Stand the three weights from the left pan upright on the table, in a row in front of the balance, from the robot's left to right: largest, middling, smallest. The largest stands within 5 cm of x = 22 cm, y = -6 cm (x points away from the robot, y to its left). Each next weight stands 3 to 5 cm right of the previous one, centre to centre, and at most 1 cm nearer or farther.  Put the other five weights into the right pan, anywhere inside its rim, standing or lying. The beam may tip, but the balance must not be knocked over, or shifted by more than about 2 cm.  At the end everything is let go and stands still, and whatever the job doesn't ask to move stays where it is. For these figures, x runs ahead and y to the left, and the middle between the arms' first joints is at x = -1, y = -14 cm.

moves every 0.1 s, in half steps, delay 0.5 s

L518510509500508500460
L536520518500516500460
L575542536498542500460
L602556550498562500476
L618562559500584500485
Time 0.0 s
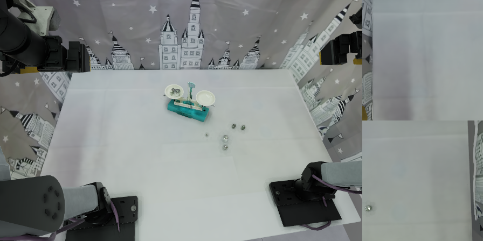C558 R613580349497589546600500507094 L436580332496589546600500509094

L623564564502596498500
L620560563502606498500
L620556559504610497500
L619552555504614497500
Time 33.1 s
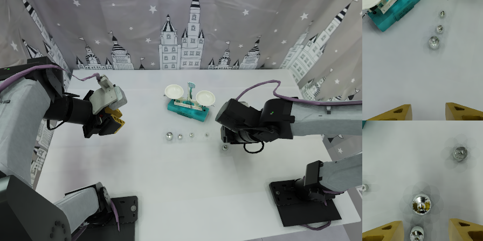C558 R553641324498591542600499506031 L467612317564572528541498409025

R496518503
R493534505
R491548508
R490552512
R486538515
R486528515
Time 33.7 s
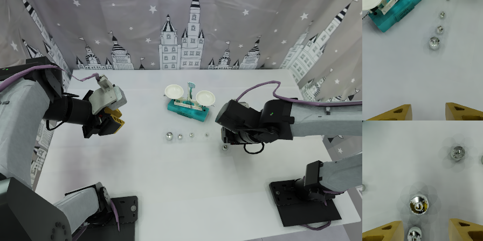C558 R553641324499590543600499505031 L467611317564572528541499409025

R486514515501498506500
R490510512
R493506509
R495504507
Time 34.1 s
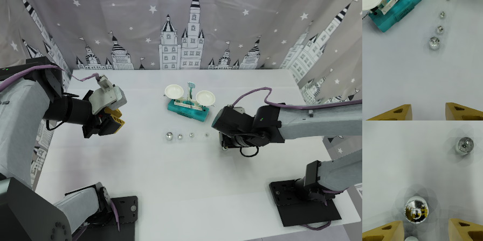C558 R553650324501591541600496505031 L467611317564572528541499409025

R497502505
R499502504
R499502504
R499504504
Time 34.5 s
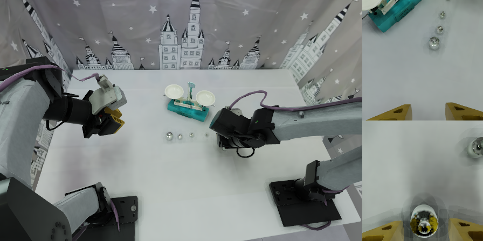C558 R552652325500591542600498505031 L467611317564572528541499409025

R498502502
hold
hold
hold
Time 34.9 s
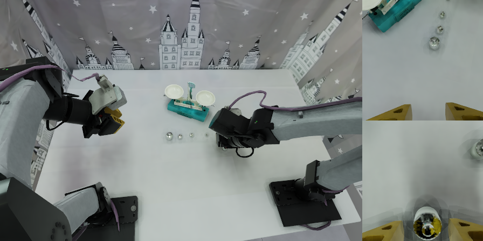C558 R552652325499590543600498505031 L467611317564572528541499409025

R498500498498500502469
R500500500500500500469
R500500500500500500482
R500500500500500500482
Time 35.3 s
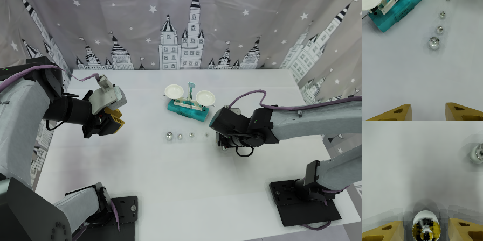C558 R552652326499591542600498506031 L467611317564572528541499409025

R500500500500500500482
hold
hold
R498484502
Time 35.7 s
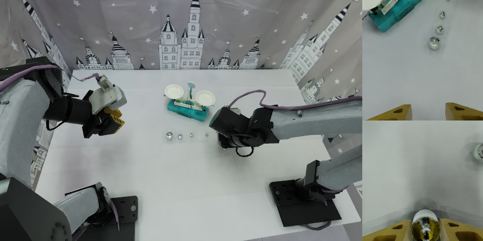C558 R551652326499591542600498506019 L467611317564572528541499409025

R496468503
R495424505
R491380508
R485344519503494504490
R488334526502486502490
R484372547499466494490
R477408565496446490490
R452438585496420489490
R423454598496400490490
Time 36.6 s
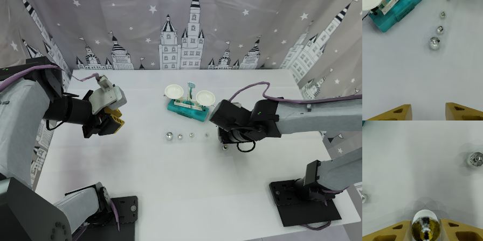C558 R548639328497590543600501507019 L467611317564572528541499409025

R410482590499402494490
R411502574500410498490
R434520540502432500490
R451524521503450504490
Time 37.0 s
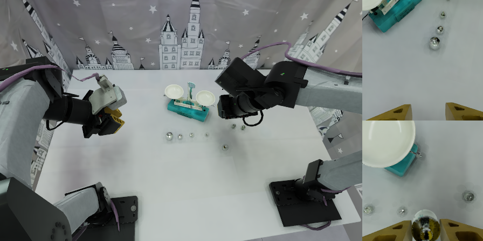C558 R543620342487591540596501528019 L467611317564572528541499409025

R467508510503468508490
R475496508506482509490
R483496505503490508490
R486498502501494506490
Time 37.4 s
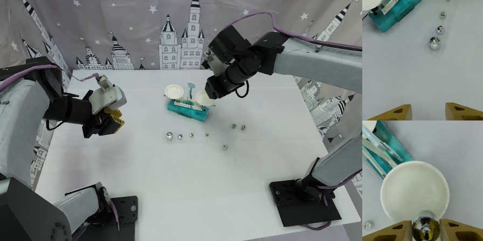C558 R533622354478593531580499560019 L467611317564572528541499409025

R488498502501496504490
R490498502
R490498502
R492498501
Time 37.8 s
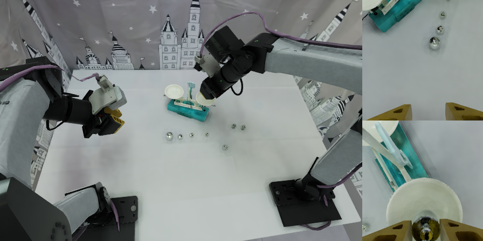C558 R531623355474592530573499569019 L467611317564572528541499409025

R494498501
hold
hold
hold
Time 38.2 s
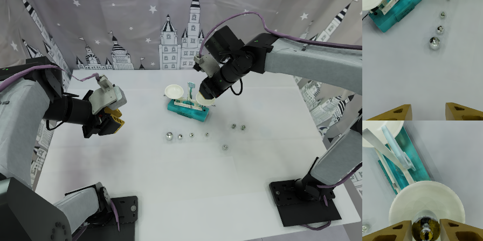C558 R530623355472592529572499570019 L467611317564572528541499409025

R497512505
R495528509
R494538511
R497546509
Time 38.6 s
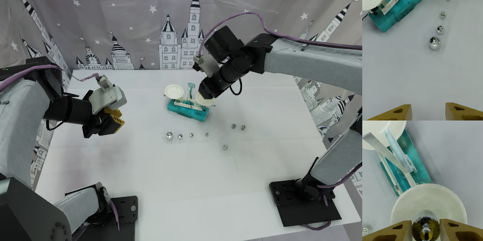C558 R530623355472591529572500570019 L467611317564572528541499409025

R497540509
R497532509
R499524508
R501520508
R503518506
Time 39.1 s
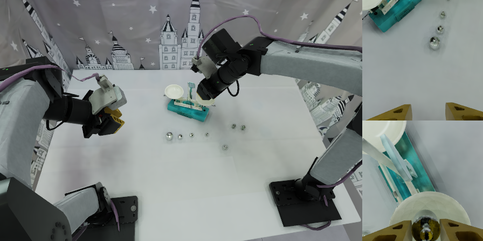C558 R528628356472591529572500570019 L467611317564572528541499409025

R503518504
R506514501
R508512501
R508510499
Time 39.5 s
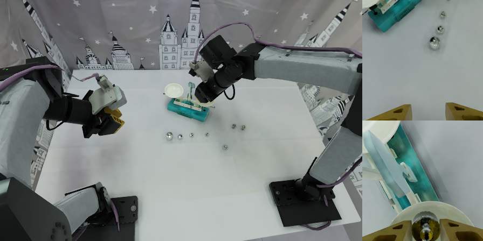C558 R527631357471591529571500570019 L467611317564572528541499409025

R508510499
R508510499
R508508499
R504504501
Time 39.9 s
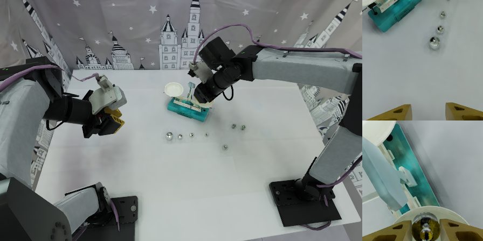C558 R527632358471591530571500570019 L467611317564572528541499409025

hold
hold
hold
hold
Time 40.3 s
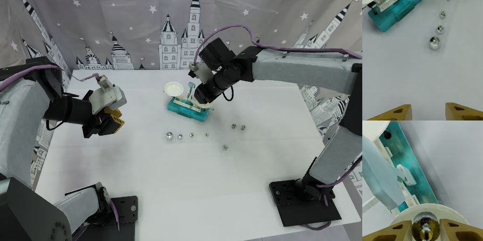C558 R528633358471591530572500570019 L467611317564572528541499409025

hold
R500500500500500500514
R500500498500500500507
R500500498500500500506
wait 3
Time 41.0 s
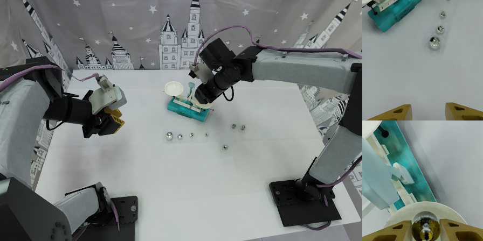C558 R528634358472591529572500570019 L467611317564572528541499409025

hold
R502484498
R502468498
R509440484502500502500
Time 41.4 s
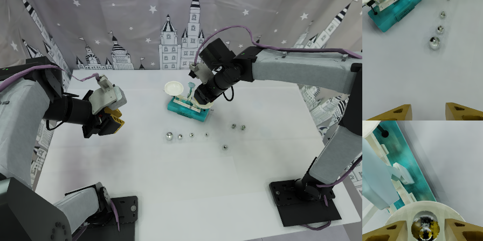C558 R528634358472591529572500570026 L467611317564572528541499409025

R514412473505500505500
R522426441510500509495
R530452416512502512495
R534512381513502514500
R531554371515504516500
R515564398517506517500
R496550432520510521500
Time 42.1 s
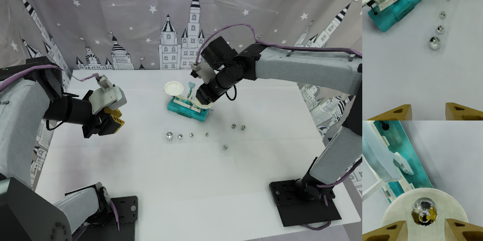C558 R530628355471591530572500570024 L467611317564572528541499409025

R476524480520512523500
R471510507520512523500
R473490521518512519500
R477484520513510514500
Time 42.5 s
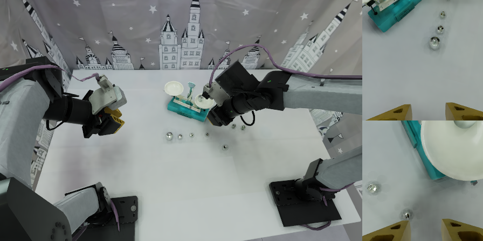C558 R539638330469591529568500573021 L467611317564572528541499409025

R484484513508508509500
R491490510505506505500
R493492507505506503500
R495492505505504503500
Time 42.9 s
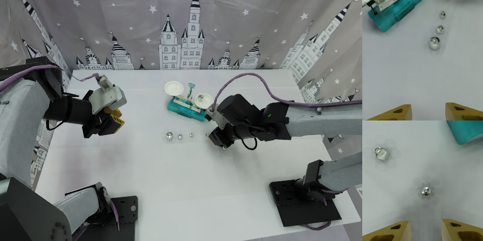C558 R538645326464587535570500572021 L467611317564572528541499409025

R495494505
R496496503
R498496502
hold
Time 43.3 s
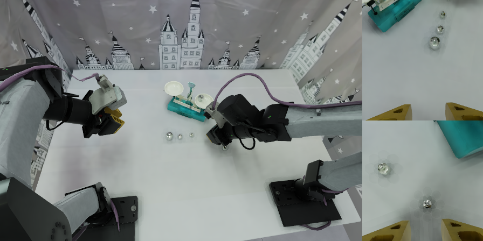C558 R537644327462585537571501571021 L467611317564572528541499409025

hold
R496516503
R495532507
R493548509
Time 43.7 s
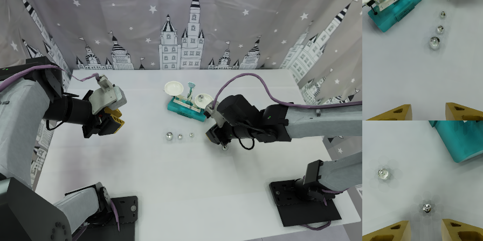C558 R536643328462584539572500570021 L467611317564572528541499409025

R495556509
R494542511
R492528512
R491516510
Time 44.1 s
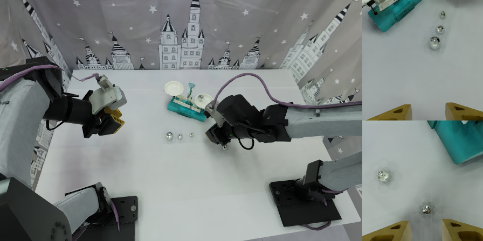C558 R535644328462583539572500570021 L467611317564572528541499409025

R493512509
R499510504
R503510504
R504508501
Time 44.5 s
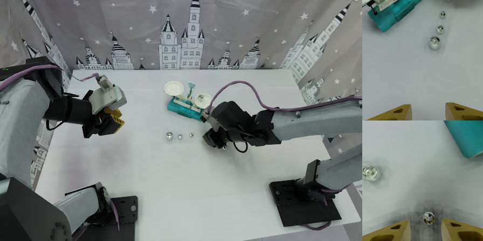C558 R535652329463585539572500570021 L467611317564572528541499409025

R506508501
R508508501
R508508501
R508508501
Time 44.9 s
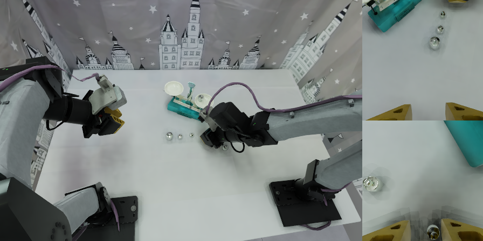C558 R533653330461583540572500570021 L467611317564572528541499409025

R506506499
R502504498
hold
hold
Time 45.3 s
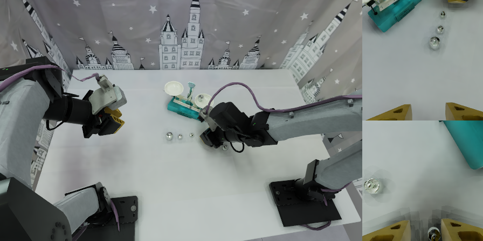C558 R533653330461583540572500569021 L467611317564572528541499409025

hold
hold
R500500500500500500479
R500500500500502500479
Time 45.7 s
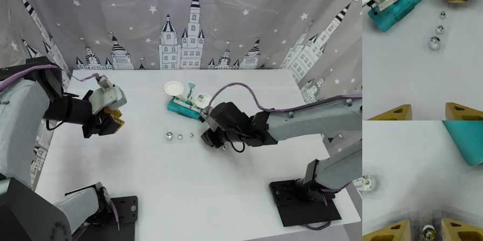C558 R534654330462584539572500570021 L467611317564572528541499409025

R500500500500502500493
R500500500500502500494
R500500500500502500494
hold
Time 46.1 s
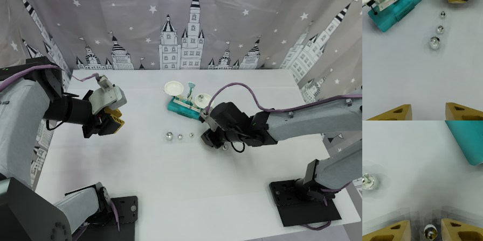C558 R534654330462584539571500570007 L467611317564572528541499409025

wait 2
R502484500
R504468497
R514426510
R520384521
R515344552
R516332568
R510362571497494496494
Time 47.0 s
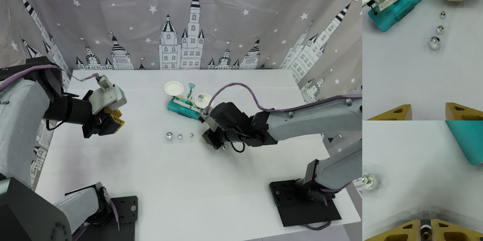C558 R534654329462584538571500570007 L467611317564572528541499409025

R505394566494490491494
R495462552492488489494
R485520545490488490494
R486564527490490490494
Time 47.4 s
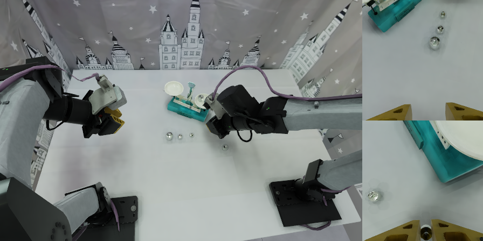C558 R535633338460581543575501567007 L467611317564572528541499409025

R483568519495492495494
R478540516502492502494
R480524514505494505494
R484512511505494507494
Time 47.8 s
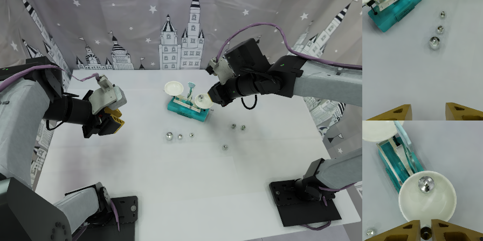C558 R534621351462582543575500566007 L467611317564572528541499409025

R485508509503494506494
R489502506503494506494
R492500503501496504494
R494496503
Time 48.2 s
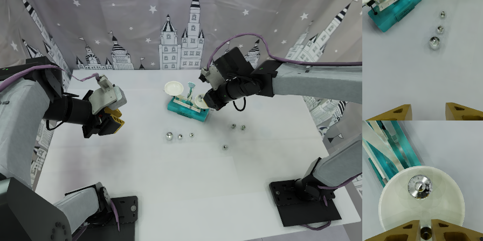C558 R533632353465585539574499568007 L467611317564572528541499409025

R496498501
R496498501
R496498501
hold
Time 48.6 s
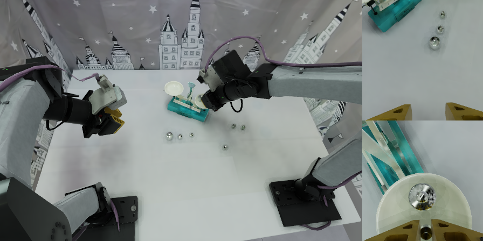C558 R532634354464584540573500568007 L467611317564572528541499409025

hold
hold
hold
hold
hold
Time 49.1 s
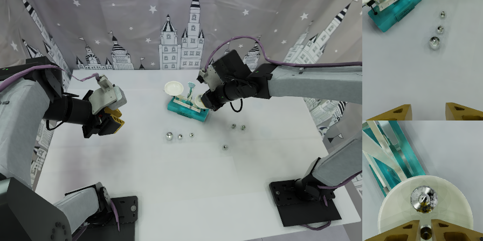C558 R531634354463584539573500568007 L467611317564572528541499409025

R500500502502500500514
R500500502500500500509
R500500502500500500506
R502500500
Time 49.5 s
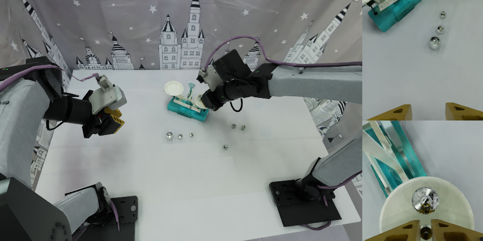C558 R531634354462584539572500569007 L467611317564572528541499409025

hold
hold
hold
R502484498
R503468495
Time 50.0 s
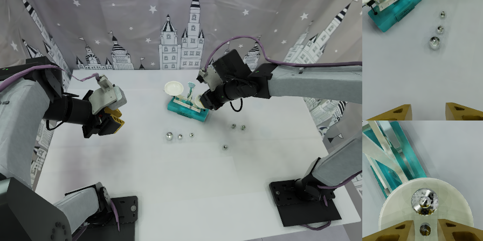C558 R531634354462584539572500569016 L467611317564572528541499409025

R520440484500490498500
R532412476500480498500
R566428460497462496511
R593460448497448494511
R620520429492428487506
R635570412486414480500
R613584416487414482500
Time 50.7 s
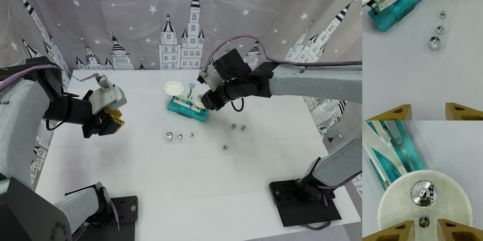C558 R534631353463586536570500571016 L467611317564572528541499409025

R586576424492420487500
R541552442497438496500
R513540459500454500500
R498522474500470502500
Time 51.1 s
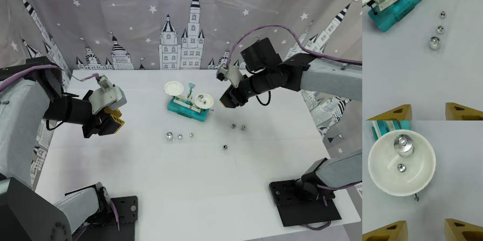C558 R552629348459588525551499586026 L467611317564572528541499409025

R495512485499482504500
R496504489499490504500
R496502489496494503500
R497502484494496503500
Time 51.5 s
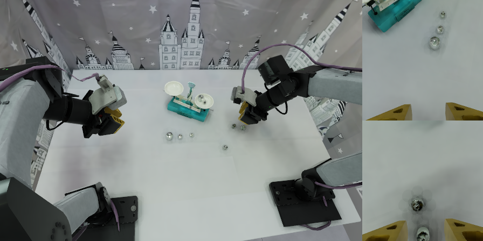C558 R564640340460591509524501597026 L467611317564572528541499409025

R497502484494498503500
R500502486494498501500
R500502488
R501500492
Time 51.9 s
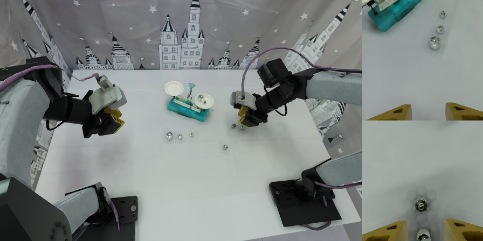C558 R563642340459591508517499598026 L467611317564572528541499409025

R501500494
hold
hold
hold
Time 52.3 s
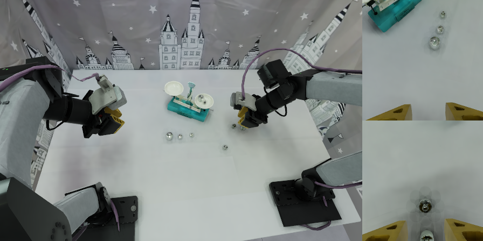C558 R563642339458591506516501599026 L467611317564572528541499409025

hold
hold
R497516505
R495532507
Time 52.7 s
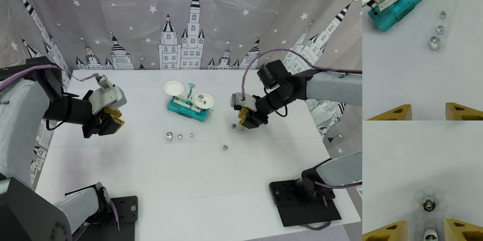C558 R563642338458591505516502599026 L467611317564572528541499409025

R491548510
R488556512
R486544515
R485532517507500503500
R485518517507502503500
R487514516
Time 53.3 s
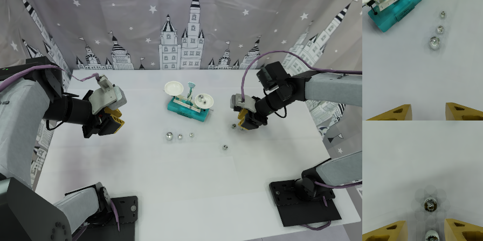C558 R564646337459591504516503599026 L467611317564572528541499409025

R488510512
R491508508
R495506505
R495506505
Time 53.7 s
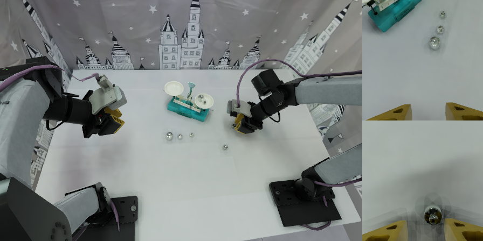C558 R563652338459591504515503599026 L467611317564572528541499409025

R497506505
R496506503
R498506502
R498504502
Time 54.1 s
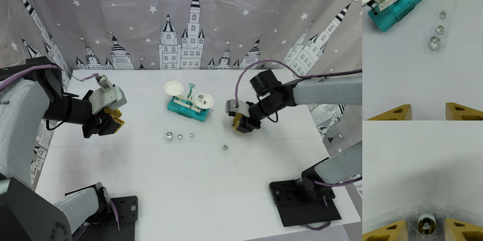C558 R562652339458591505515501599026 L467611317564572528541499409025

hold
hold
hold
hold
